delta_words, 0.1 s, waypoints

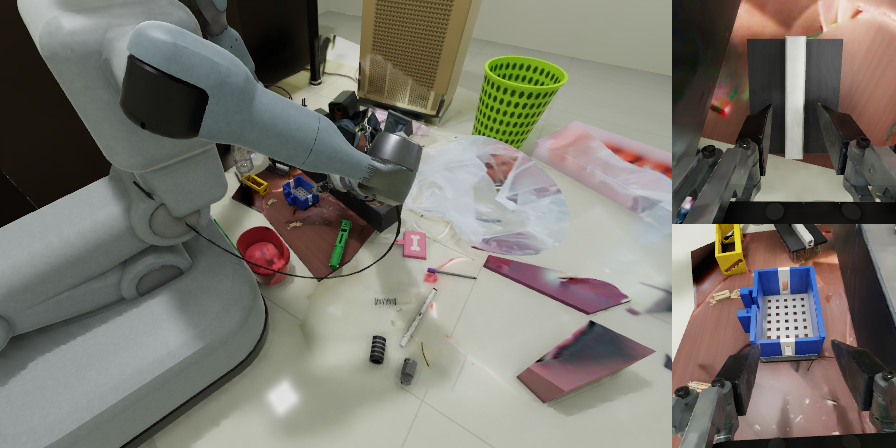R -69 773 894, -51 65 56, 74 0 68, 57. L -254 841 1134, 19 98 -10, -46 0 -89, 35. Camera 893, 0 74 68, 100 0 0

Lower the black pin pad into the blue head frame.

R right 0 tipaway 0 close 1 L right 4 down 9 near 1 cw 1 tipright 1 close 1
